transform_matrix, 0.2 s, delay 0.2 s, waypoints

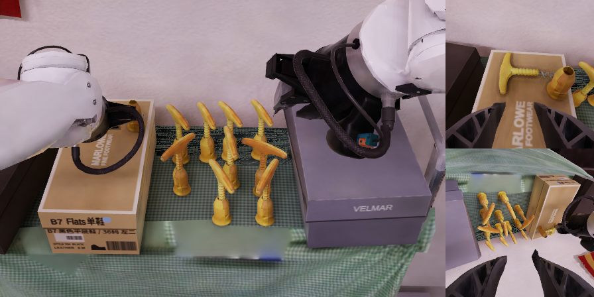R 492 -55 333, 48 41 -78, -13 91 40, 34. L 659 237 149, 67 7 -74, 10 -99 -1, 39. Camera 14 5 728, 71 3 -70, 3 -100 -2
right matrix: -0.870 -0.130 0.476 0.492 0.089 0.907 0.411 -0.055 -0.486 0.400 -0.777 0.333; gripper: 0.034
left matrix: 0.732 0.102 0.673 0.659 0.070 -0.995 0.074 0.237 0.677 -0.007 -0.736 0.149; gripper: 0.039

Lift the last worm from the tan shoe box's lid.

right matrix: -0.870 -0.126 0.477 0.492 0.094 0.907 0.411 -0.056 -0.484 0.402 -0.777 0.332; gripper: 0.036
left matrix: 0.762 0.159 0.628 0.679 0.103 -0.987 0.124 0.266 0.639 -0.030 -0.768 0.148; gripper: 0.040
